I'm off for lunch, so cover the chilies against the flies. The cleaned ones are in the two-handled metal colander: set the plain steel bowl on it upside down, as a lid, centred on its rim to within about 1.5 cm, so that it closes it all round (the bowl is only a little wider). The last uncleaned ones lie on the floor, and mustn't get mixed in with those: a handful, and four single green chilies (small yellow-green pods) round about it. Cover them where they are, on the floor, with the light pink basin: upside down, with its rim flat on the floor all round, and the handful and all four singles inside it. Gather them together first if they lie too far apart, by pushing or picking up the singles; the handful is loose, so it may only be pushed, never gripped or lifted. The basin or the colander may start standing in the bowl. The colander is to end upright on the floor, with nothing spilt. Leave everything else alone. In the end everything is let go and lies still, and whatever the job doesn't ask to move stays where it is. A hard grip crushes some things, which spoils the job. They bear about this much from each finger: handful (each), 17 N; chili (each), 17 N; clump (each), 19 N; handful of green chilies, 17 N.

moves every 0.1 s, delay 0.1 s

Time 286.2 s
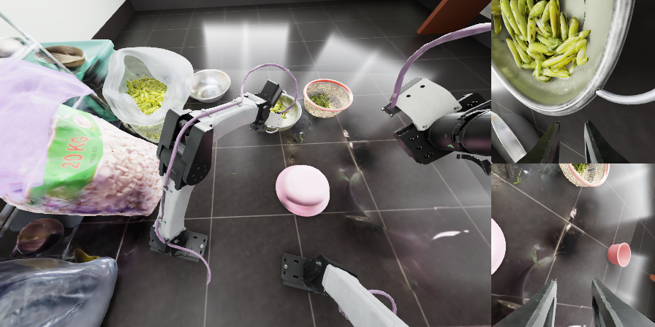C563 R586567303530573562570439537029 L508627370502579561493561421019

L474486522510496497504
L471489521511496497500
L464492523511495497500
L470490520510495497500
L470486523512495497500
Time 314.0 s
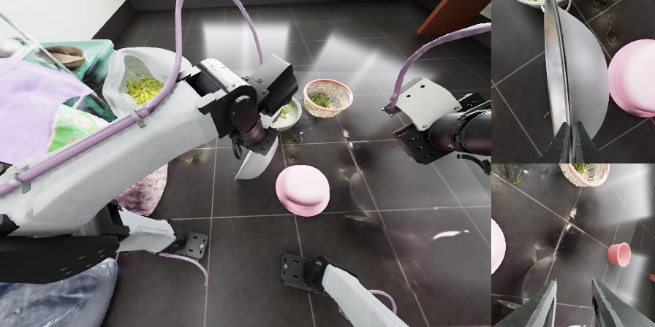C563 R586567303530573562570439537029 L505589311520590538587501451003

L487497507484475484498
L487499506484476484498
L487500505483476483498
L488501504483477483498
L488501504482477482498
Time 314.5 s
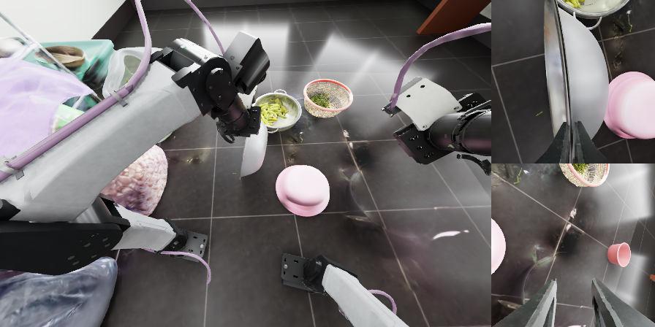C563 R586567303530573562570439537029 L498587320523590537597483482003

R495504505500497502500 L489502503482478481498
R490508510500494504500 L489503503482479481498
R479515518501489508500 L490504502482480481498
R471522525501485511500 L490505501482481482498
R472522524501485511500 L496506497484486485498
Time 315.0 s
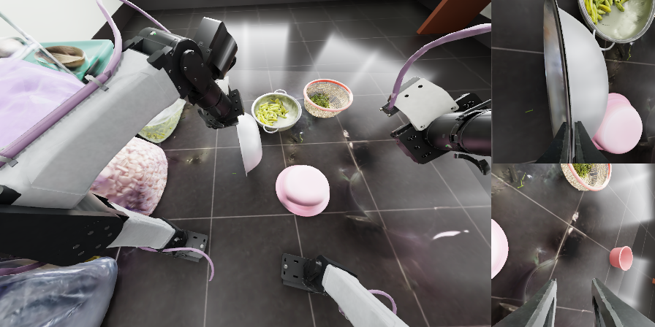C563 R584568304526573563571441539029 L489586328529589535592465514003

R468522526501483512500 L497507497484487485498
R465521527502482513500 L497507497484487485498
R466519525502483512500 L499507496485489486498
R462522525502481513500 L498507497485488484498
R461522525502480514500 L497507498484487484498
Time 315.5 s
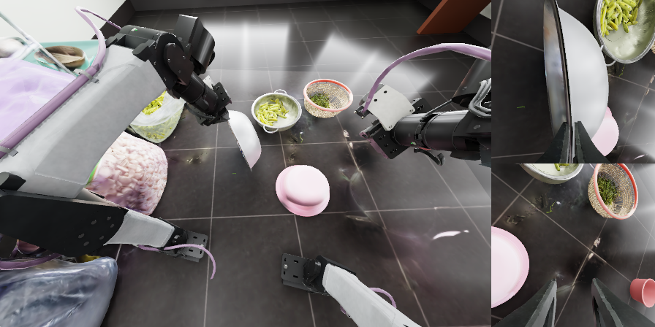C563 R574576312505575566570450551029 L482586332533588533582456536004

R464519522502482512500 L500507497486489485498
R462520523502481513500 L500507497485489484498
R459521523503480514500 L498507498485488483498
R463518519502482513500 L501506497487490484498
R461520519502481514500 L501506497487489483498
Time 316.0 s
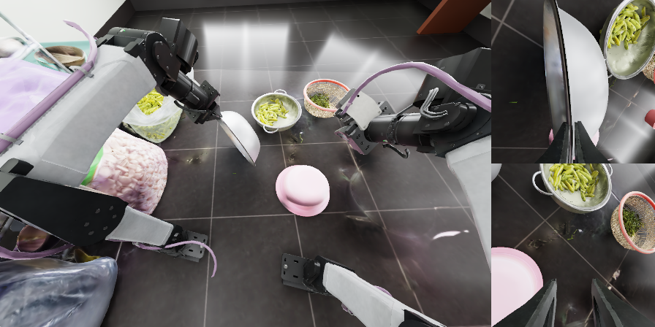C563 R563583319482573565565459564029 L475588336538587531567451556004

R459520520503480515500 L500505499487487483498
R463518517503482513500 L502505498487489484498
R460520516502481514500 L500506498486488483497
R458520516503480515500 L498507499486487482498
R463516514503482514500 L500506497488490484497
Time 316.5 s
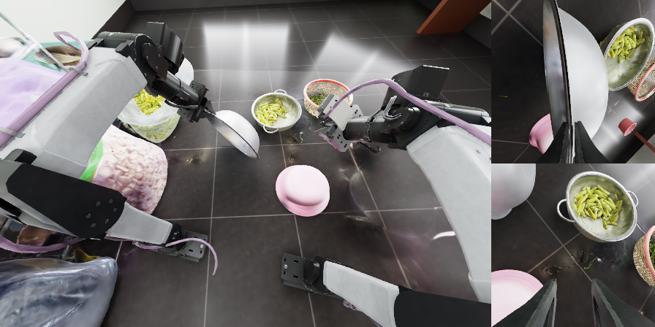C563 R550591326458567561556466576029 L469589339543585531547450573004

R461520513503481515500 L498507497487489482498
R459520513504480516500 L495508497487488481497
R463516509503482514500 L499507496489490483497
R460518509503481516500 L496508495489490481497
R459518508504480517500 L494507495490489480497
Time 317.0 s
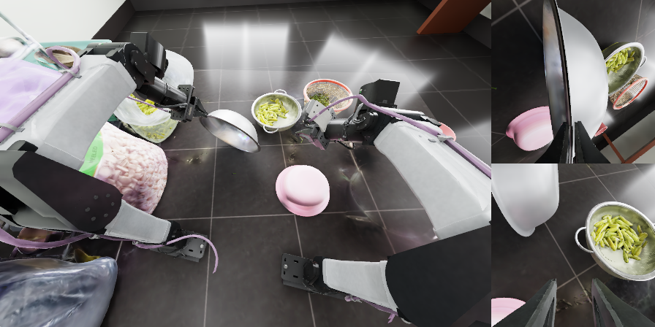C563 R540598331440560553546471584029 L462591341549581532526452584004

R464515506503483515500 L497506493492492482497
R464517503503483515500 L498505491493492483497
R467513501503485514500 L498505490493492484497
R468512501503485514500 L497505489494493484497
R471512500502487513500 L499504489494494486497
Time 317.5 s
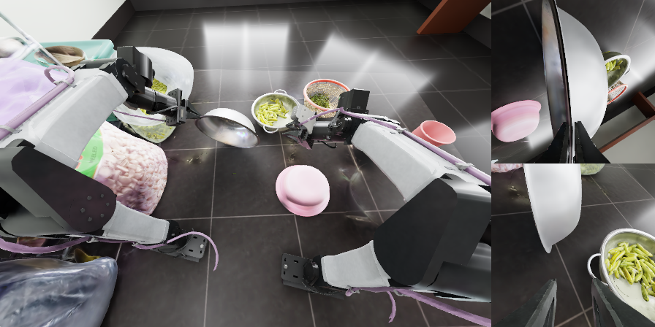C563 R530604335424548544535472590029 L456594342556574536505454589004

R474511498501489511500 L501504488495495487497
R478508497500491509500 L503503488495497489497
R480507497499492508500 L504502487496498490497
R481508497498493508500 L505502487496498490497
R482509497498493507500 L505502487497498490497
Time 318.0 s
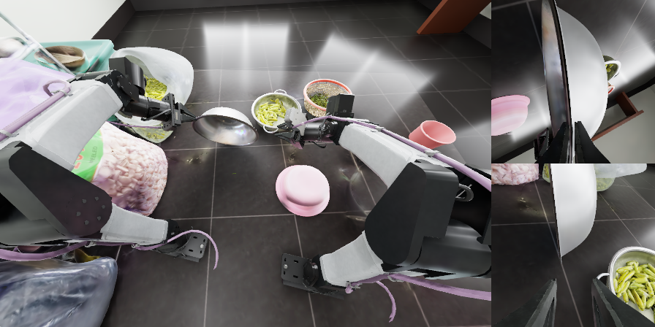C563 R524606336418541539529471591029 L452596342560570539492456589004

R483508496498494507500 L505501487497499491497
R483509496497494507500 L505501487497499491497
R486508495496495507500 L507500488497500492497
R488508494495495506500 L508499488497501493497
R490508494495496505500 L510498488497502495497
